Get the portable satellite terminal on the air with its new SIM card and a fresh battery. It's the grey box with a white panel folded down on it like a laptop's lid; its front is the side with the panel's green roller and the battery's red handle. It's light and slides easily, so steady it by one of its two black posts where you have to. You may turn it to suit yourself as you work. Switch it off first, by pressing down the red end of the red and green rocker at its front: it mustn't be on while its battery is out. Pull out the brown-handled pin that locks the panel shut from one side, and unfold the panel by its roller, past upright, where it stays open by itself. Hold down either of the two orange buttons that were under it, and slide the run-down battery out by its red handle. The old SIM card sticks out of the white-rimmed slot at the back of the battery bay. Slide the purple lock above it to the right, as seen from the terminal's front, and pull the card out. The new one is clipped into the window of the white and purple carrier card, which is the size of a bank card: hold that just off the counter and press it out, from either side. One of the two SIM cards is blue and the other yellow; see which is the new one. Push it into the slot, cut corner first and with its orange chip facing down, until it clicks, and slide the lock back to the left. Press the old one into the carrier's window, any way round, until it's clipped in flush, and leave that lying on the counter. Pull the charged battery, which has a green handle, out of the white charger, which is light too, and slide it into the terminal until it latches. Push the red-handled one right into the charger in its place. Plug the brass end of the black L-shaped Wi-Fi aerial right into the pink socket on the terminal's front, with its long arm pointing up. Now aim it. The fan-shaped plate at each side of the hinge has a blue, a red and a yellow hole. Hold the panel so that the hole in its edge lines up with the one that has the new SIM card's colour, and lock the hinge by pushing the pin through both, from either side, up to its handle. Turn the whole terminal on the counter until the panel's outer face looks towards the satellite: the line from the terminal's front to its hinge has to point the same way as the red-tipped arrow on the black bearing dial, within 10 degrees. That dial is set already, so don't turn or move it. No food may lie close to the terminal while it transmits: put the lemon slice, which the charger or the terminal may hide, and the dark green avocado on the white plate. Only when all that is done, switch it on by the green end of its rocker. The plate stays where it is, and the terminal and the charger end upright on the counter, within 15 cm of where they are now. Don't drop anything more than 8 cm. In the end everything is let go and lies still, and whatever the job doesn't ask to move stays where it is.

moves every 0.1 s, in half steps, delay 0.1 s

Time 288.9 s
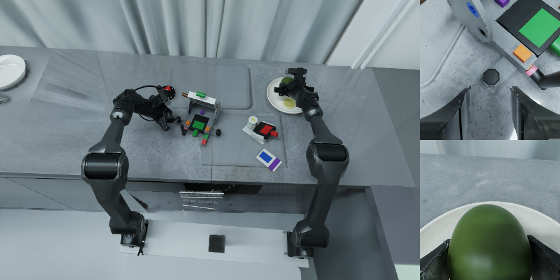C562 R586707432500560580600498502061 L465702387551582527544502410031

R500518502
R500518502
R500516500
R500510500
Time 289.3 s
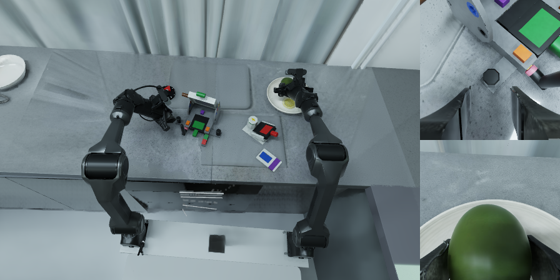C562 R586708432499560580600499502061 L465702387551582527544502410031

hold
hold
hold
R502502500500500500507 L508470495502496498500
L513442493504490496500
